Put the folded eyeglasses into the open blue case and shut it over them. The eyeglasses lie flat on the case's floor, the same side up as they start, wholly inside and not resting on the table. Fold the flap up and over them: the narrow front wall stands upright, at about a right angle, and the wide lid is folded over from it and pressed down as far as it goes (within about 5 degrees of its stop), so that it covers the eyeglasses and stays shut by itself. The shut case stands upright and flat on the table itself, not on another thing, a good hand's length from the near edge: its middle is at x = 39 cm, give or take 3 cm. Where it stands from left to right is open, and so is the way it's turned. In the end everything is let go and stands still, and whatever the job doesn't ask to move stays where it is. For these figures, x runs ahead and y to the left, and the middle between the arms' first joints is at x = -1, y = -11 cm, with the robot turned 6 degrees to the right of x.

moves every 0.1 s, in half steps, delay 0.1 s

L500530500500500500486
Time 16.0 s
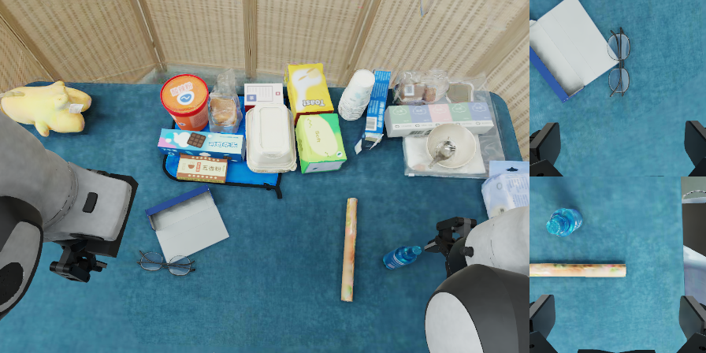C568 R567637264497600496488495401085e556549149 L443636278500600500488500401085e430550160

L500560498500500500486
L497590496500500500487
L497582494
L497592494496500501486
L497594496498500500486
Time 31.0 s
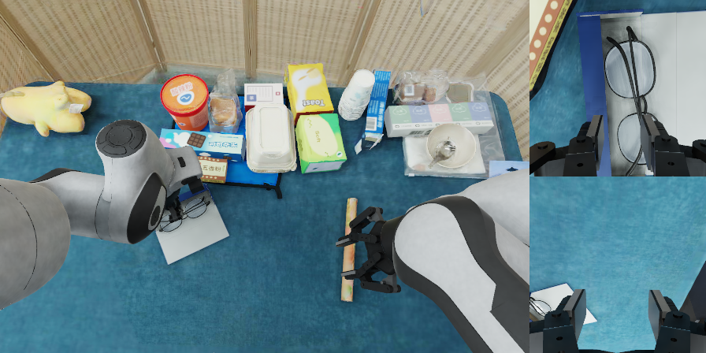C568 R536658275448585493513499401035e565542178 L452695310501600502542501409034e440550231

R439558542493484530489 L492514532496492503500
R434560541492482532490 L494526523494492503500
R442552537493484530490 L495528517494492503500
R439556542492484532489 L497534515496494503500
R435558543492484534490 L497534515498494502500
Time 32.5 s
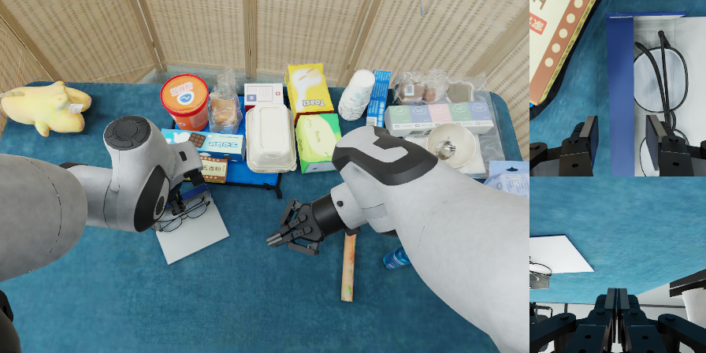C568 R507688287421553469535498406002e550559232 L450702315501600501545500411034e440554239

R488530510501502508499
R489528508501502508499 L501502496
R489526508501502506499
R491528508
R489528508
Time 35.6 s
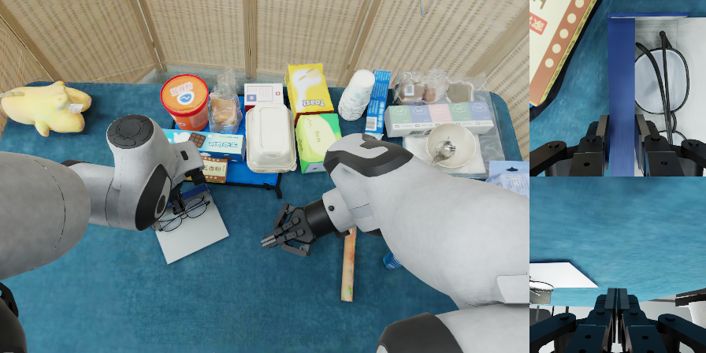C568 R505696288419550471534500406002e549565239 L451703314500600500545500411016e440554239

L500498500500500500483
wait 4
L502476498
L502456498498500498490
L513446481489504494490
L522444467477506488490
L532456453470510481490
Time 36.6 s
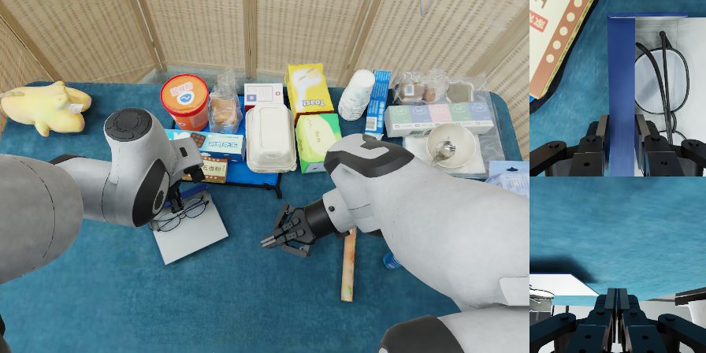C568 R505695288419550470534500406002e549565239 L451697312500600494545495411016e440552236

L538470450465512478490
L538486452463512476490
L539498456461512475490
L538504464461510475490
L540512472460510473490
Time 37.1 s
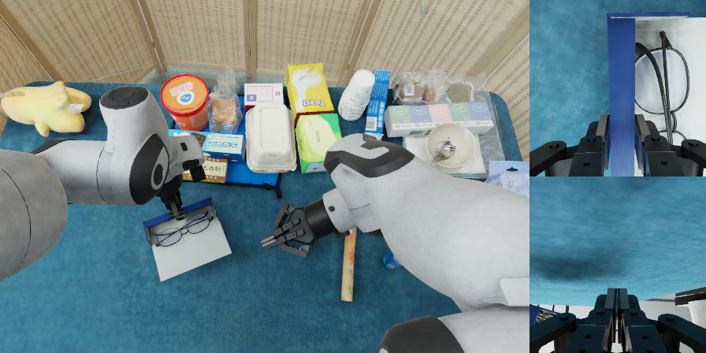C568 R505695288419550470534500406002e549565239 L456691301508595470539469413016e439551234

R472506491 L539520479460508473490
R446512482 L541526482458508473490
R444512482 L535528493469506477490
R435514478 L531528504482504481490
R435512480 L527524511493502483490
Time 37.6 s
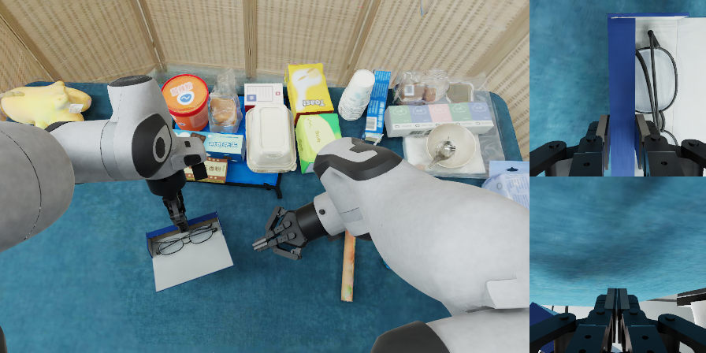C568 R498697285419550470535500406002e547565239 L459691296513586450533449421016e439554239

R451508487 L522518510497502484490
R455504488 L522512508497500484490
R459502489 L520512507497500486490
R464500492 L516512507498500488490
R475500495 L511514502509500496490
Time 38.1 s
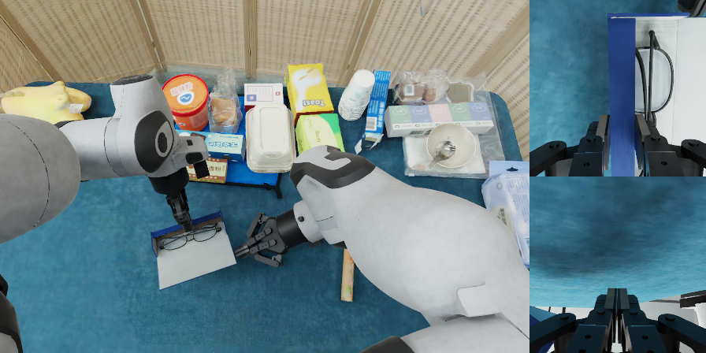C568 R489698282419550470535500406002e544565238 L461692296517584449530446421016e438556242

R486498499 L508512499519500505490
R494498501 L505508495530500511490
R497498505 L505502483535500514490
R497498505 L501494473540500517490
R497498505 L498486466540500519490
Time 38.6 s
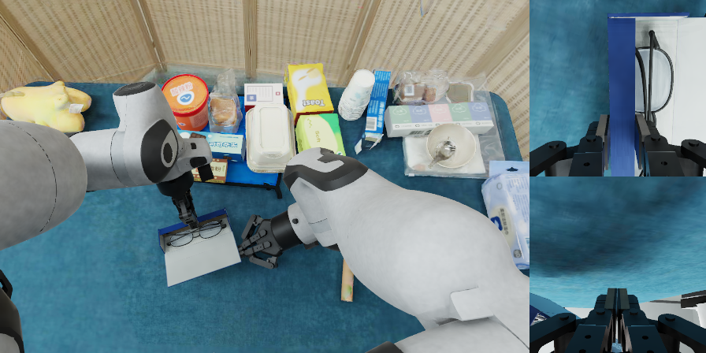C568 R488698282419550470535500406002e543565237 L463696299516590460530457415016e439555240

R496498503 L495480464542498521490
R496496503 L493480463541498523490
R496496503 L493484463541498523490
R496496503 L495486464541500521490
R498496502 L498488466542500519490
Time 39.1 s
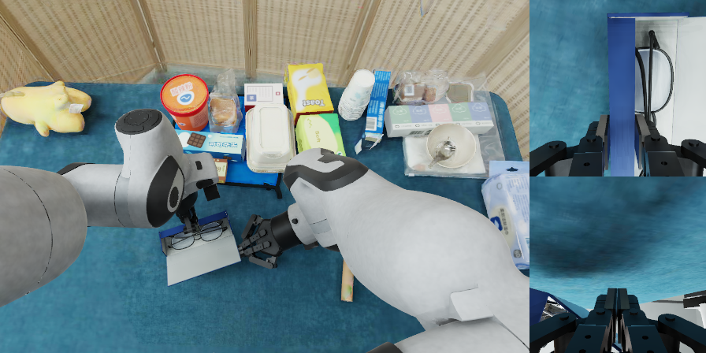C568 R487698282419550470534499406002e543564237 L463696297508598481533480408016e441549230

L500488465542498519490
L498486470531498515490
L501484471522498508490
L500482480513500504490
L497482486511500504490
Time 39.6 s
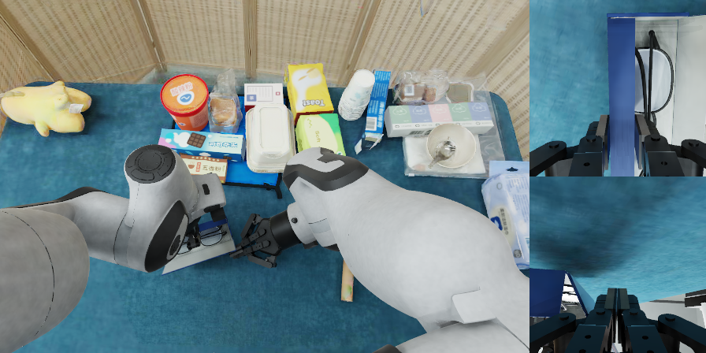C568 R487697282419550471534500406002e543564237 L463697294501600496534495406016e442547225

L498482488509500504490
L500482488509498504490
L499484486509498502490
L498486488506498501490
L496492491
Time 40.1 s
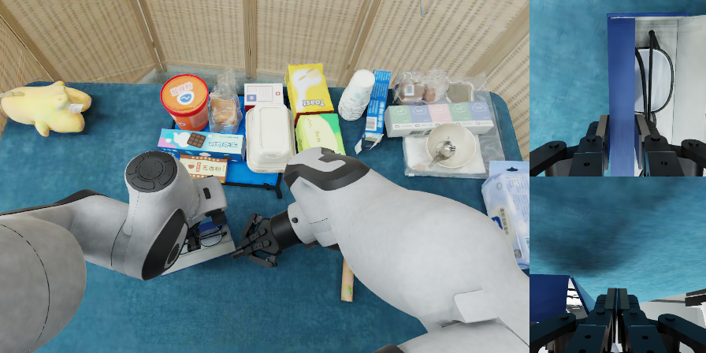C568 R487697282419550471534500406002e543564237 L464695293500600499534499406016e442546222

L497496496
hold
L499504506
L501506506
L501506506
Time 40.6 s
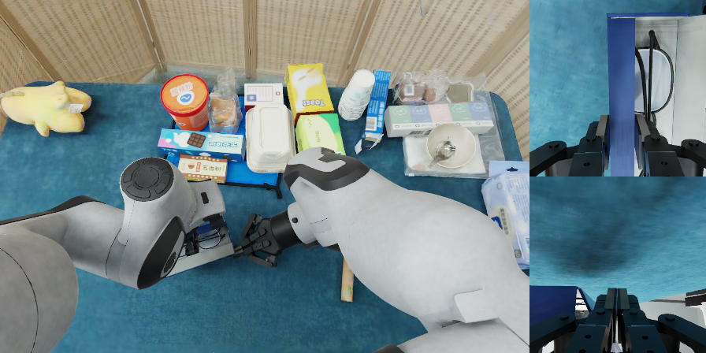C568 R487697282419550471534500406002e544564237 L463694292500600500535500406016e441545220

L501506506
L501506506
L501506506
L501506506
L501506506
R527502503 L501506506
R554502508 L501506506
R580488514503498493499 L501514504
R595472519506498487499 L500522502
R572470515506498487499 L500520500
R558446516509498480499 L498522500
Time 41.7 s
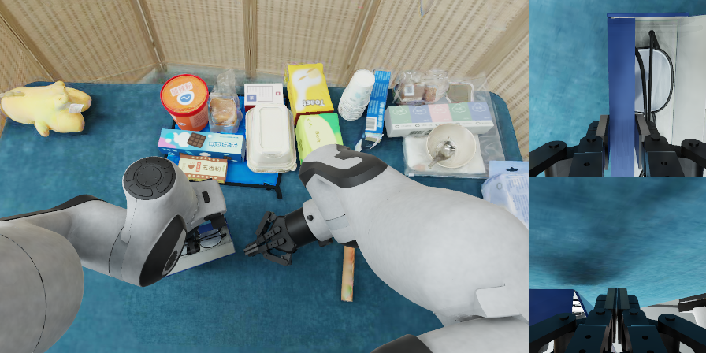C568 R499697285421554471534499406002e547562236 L463696293500600500534500406016e442546222

R551432511511498472499 L498524500
R540438507511498473499 L498518500
R545430510515500469499 L500518500
R552426509514500465499 L500518500
R546442506513500469499 L500512500
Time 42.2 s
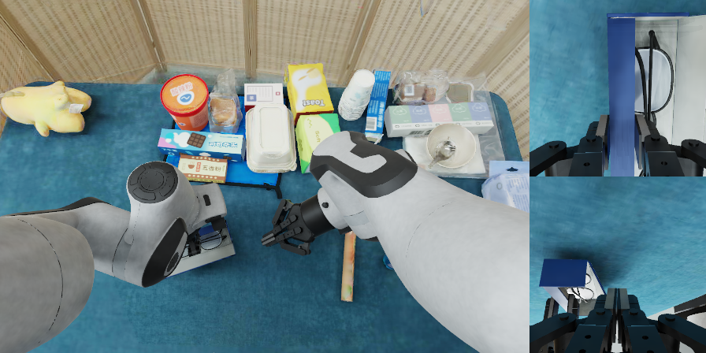C568 R507687288430566473535499406002e550555226 L463700293500600500534500406016e442548227

R548436507512502467499 L500512500
R552434509514500465499 L500512500
R546446506513500469499 L500510502
R529460503511502482499 L500506500
R514478497506502491499
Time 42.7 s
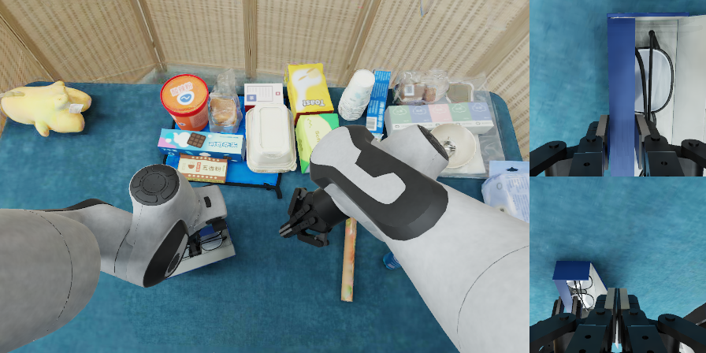C568 R515676291443579478535499406002e553549215 L463703293500600500534500406017e443549229

R509494494503500493499 L500500500500500500514
R507504495503500493499 L500500500500500500513
R506504499503500493499 L500500500500500500513
R504502501503500493499 L500500500500500500506
hold
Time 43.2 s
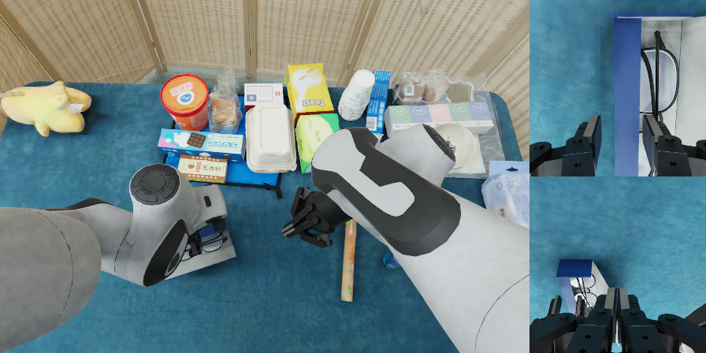C568 R516676290444580479534500406002e554547213 L463703293500600500534500406030e443549229

R502496500
R502494500
R502494500
R502496500
hold
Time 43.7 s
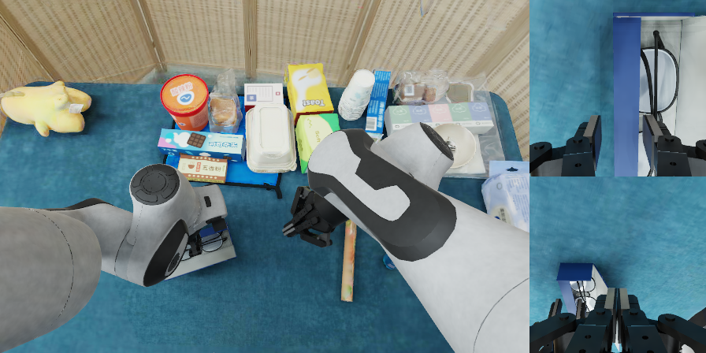C568 R516675290445581480534500406002e553547212 L463703293500600500534500406030e443549229

hold
L500468500
L500438500
L500438500
L505418481500500500487
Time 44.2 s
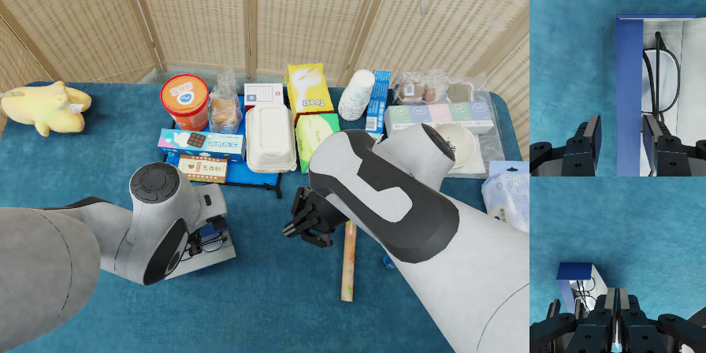C568 R516675290445581480534500406002e554547212 L463701294500600500534500406030e442548227

L511408459500500500487
L513418451500500498488
L519420429500500498486
L520422413500500498486
L518432411498500498487
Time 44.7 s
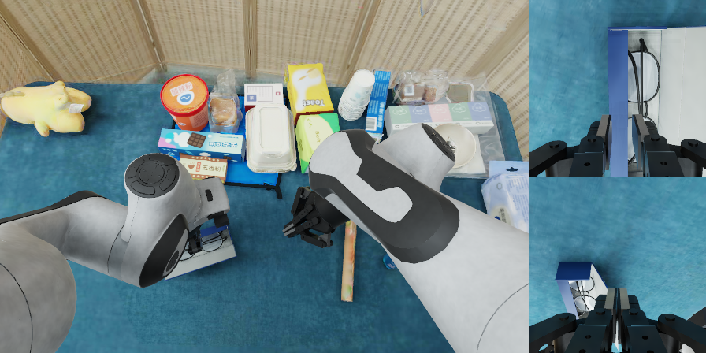C568 R516675290445581480534500406002e554547212 L466689290499600500534500406003e441544214

L522444400
L523456394
L522468398
L523486394500498498490
L523498392
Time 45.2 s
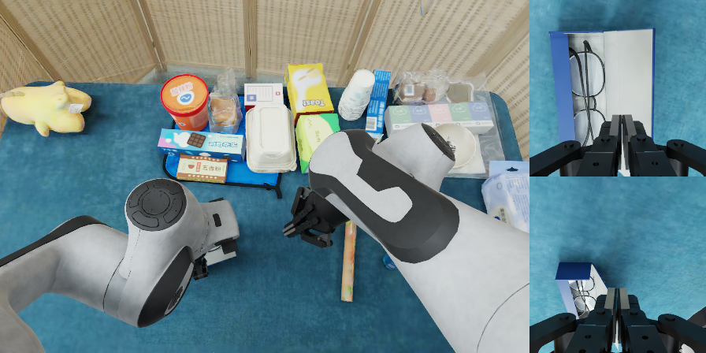C568 R516675290445581480534500406002e554547212 L471683276500600499533500406003e439542199

L516502410
L506526436
L497548464
L490554490
L489558504
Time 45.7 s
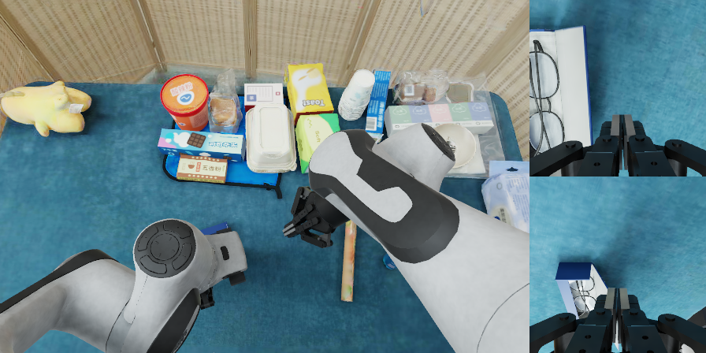C568 R516675290445581480534500406002e554547212 L473687267500600501532501405001e439542195

L486538521
L480516536
L478496547
L476482555
L477484541
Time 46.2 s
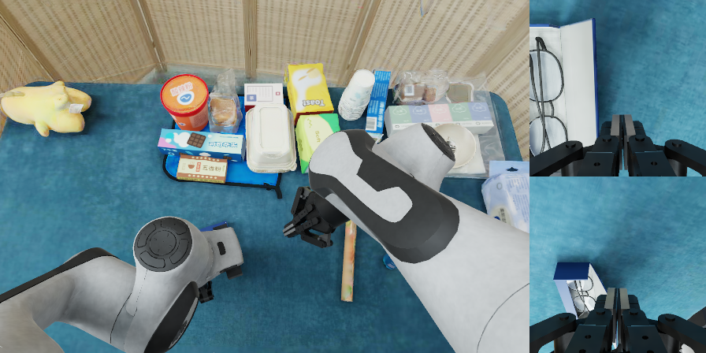C568 R516675290445581480534500406002e554547212 L472691272501600501535501406001e441542202

L476490535
L477496531
L477498529496504503499
L480502522496504503499
L481504520494504503499
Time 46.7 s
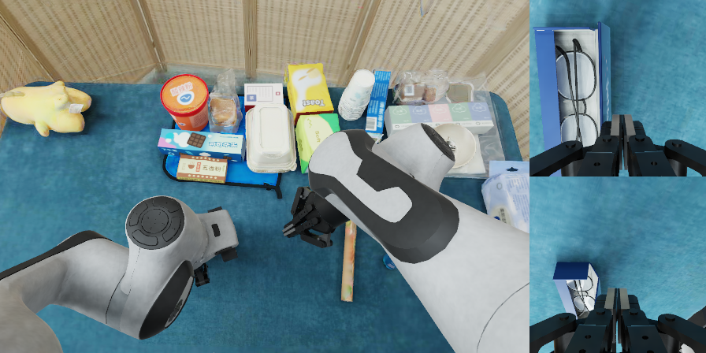C568 R516675290445581480534500406002e554547212 L470689278501600502536502407001e441542204

L483506517494504501499
L483506517494504501499
L481506518494504501499
L481508520496504501499
L483506517496504501499
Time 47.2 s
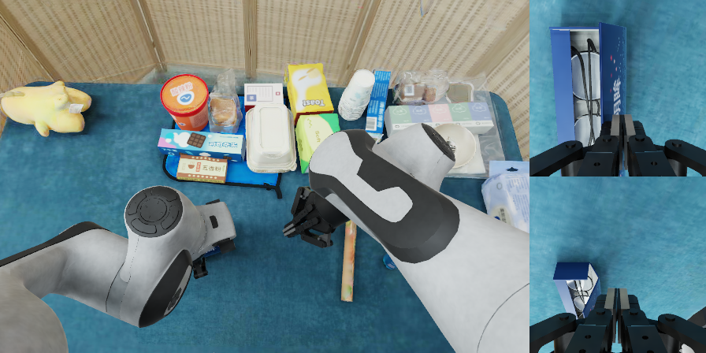C568 R516675290445581480534500406002e554547212 L469689281501600502536501407001e441543207

L484506511496504501499
L487504506496504501499
L489502504496504501499
L488502502496506503499
L488500502496506503499
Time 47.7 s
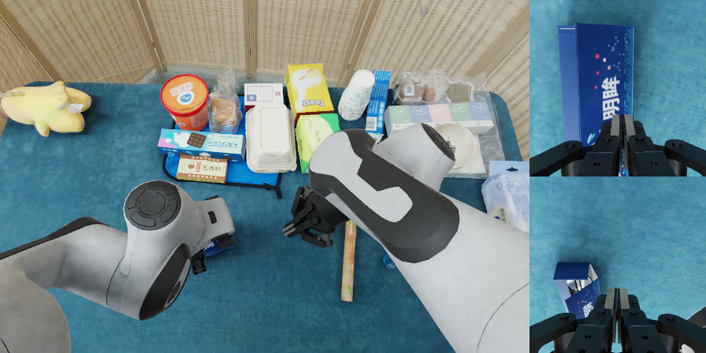C568 R516675290445581480534500406002e554547212 L468690283501600501536501407001e441543209

L490502502
L494500501
hold
hold
L506500497
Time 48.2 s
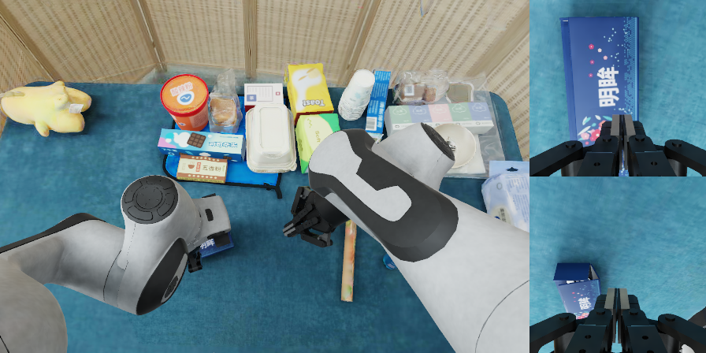C568 R516676290445581480534500406002e553547212 L466690283500600500534500406001e441543209

L504500497
hold
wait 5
L500522500
L500542500
L499554504
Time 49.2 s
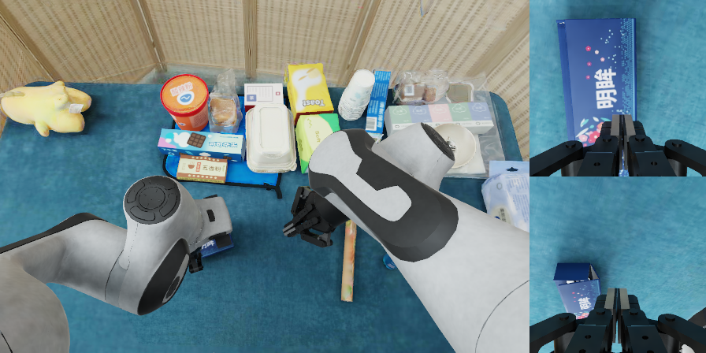C568 R516676290445581480534500406002e553547212 L466691283499600499533500406001e441544211

L499560508
L499554514
L498542523502494498499
L498528531504494497499
L494518536504496497499
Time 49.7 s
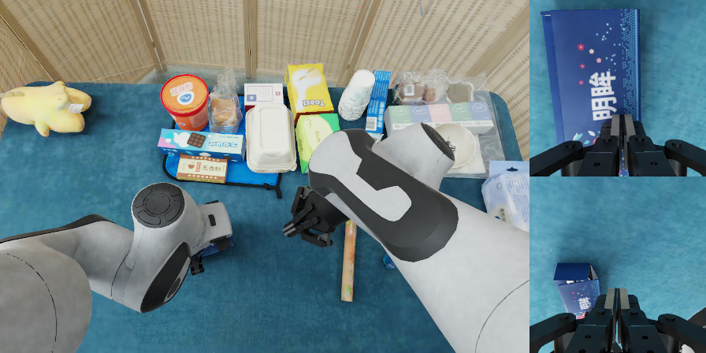C568 R516676290445581480534500406002e553547212 L466699284499600498533499406001e442546220

L494514532
L493512530
L496512523
L497510517
L498510511
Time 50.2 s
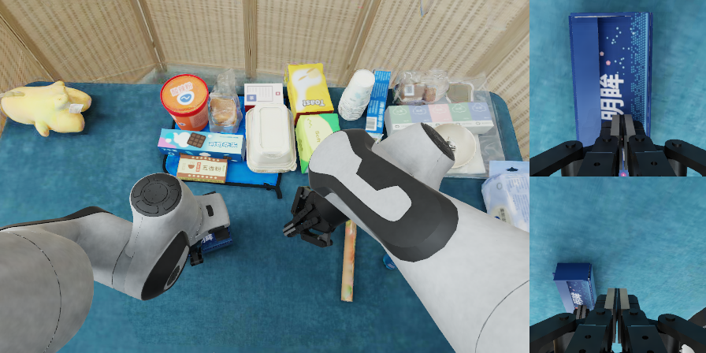C568 R516676290445581480534500406002e553547212 L465700288500600499535499406001e442547224

L498508509
L496492509
L496474509
L497444507502500500516
L498416500502500500516
L499390494502500500536
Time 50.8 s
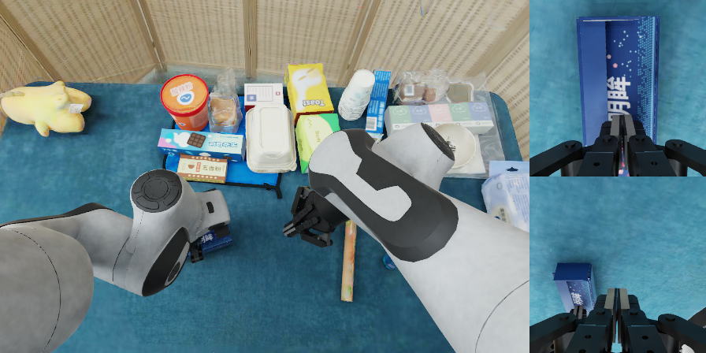C568 R516676290445581480534500406002e553547212 L465698289499600498535499406014e442546220

L502372487504500499524
L504364479504500497540
L509366474504500497529
L511400473503502495521
L514436475503502495512
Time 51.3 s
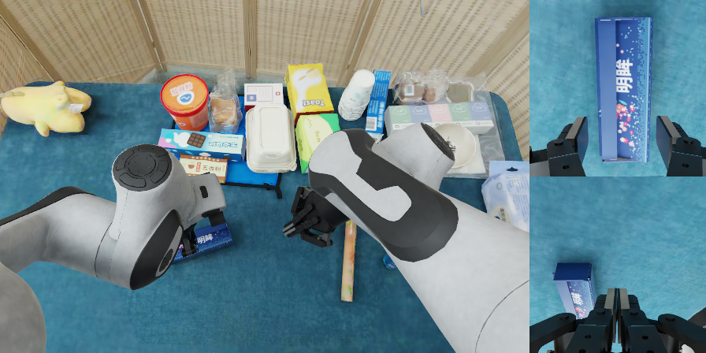C568 R516676290445581480534500406002e553547212 L463678290498600499535500406060e440542205

L514468477
L514488475
L514496475
L514494475
L510492480
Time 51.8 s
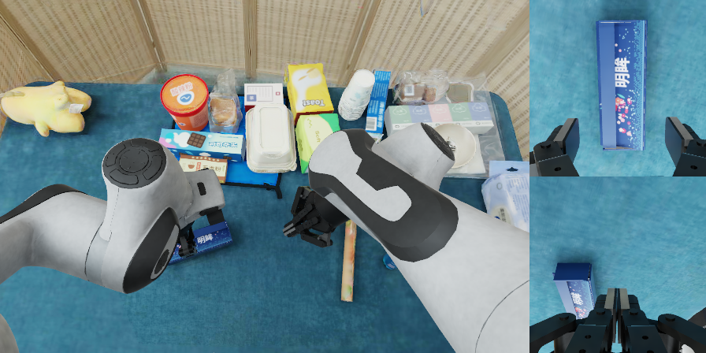C568 R516676290445581480534500406002e553547212 L465675289499600499535500406059e439542198

L506490487
L501488492
L497490496
L496494499
hold
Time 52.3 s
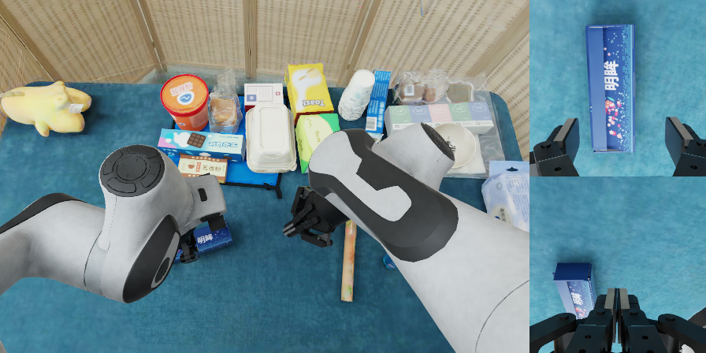C568 R516676290445581480534500406002e553547212 L465674287500600500534500406059e438542196

L498504502
L498506502
L499506504
L499504504
L501504504
L501504504
L501504504
L501504504
L501504504
L501504504
L503504504
L503504504
L503502506
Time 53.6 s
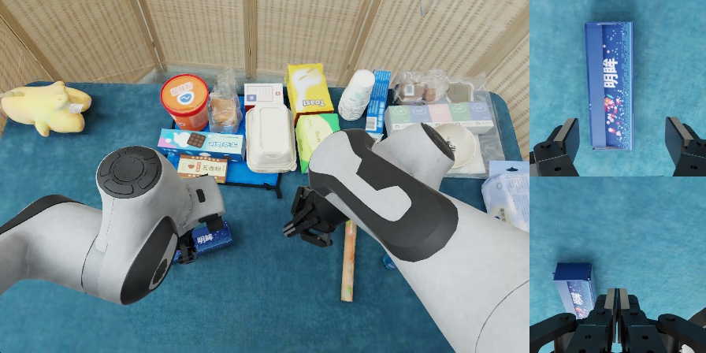C568 R516676290445581480534500406002e553547212 L465674286500600500534500406059e438542195

L503500506
L503498506
L501498506
hold
hold
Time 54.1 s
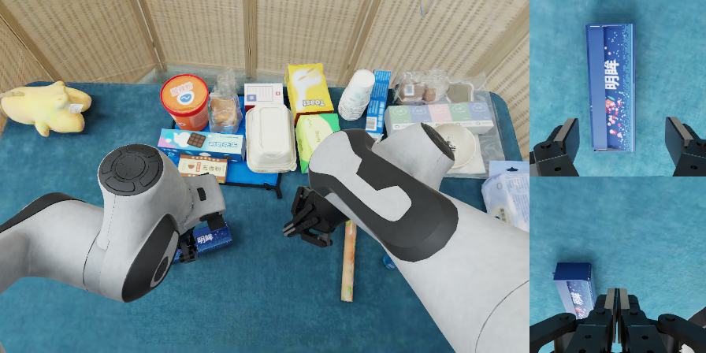C568 R516676290445581480534500406002e553547212 L465674287500600500534500406059e438542196

done
